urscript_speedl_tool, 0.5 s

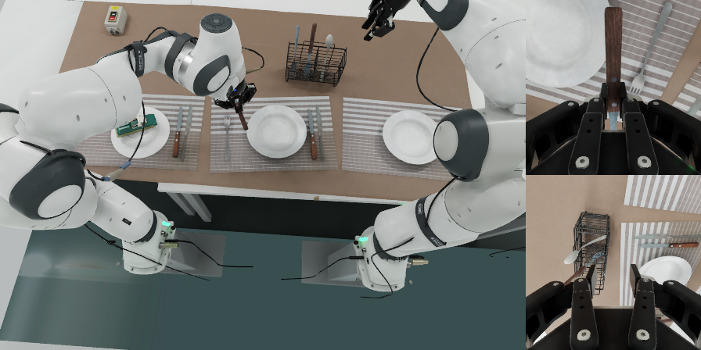R 314 727 724, -30 95 0, 1 0 -100, 42. L -74 869 550, 7 100 1, -94 7 -33, 14. Camera 1022, 0 94 35, 100 -1 0

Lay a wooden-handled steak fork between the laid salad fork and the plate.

speedl(in_tool([-0.001, 0.000, 0.000, 0.00, 0.00, 0.00]), a=5) # right
rq_move(134) # right
speedl(in_tool([0.056, 0.034, 0.108, -0.11, 0.00, 0.43]), a=5) # left
rq_move(255) # left
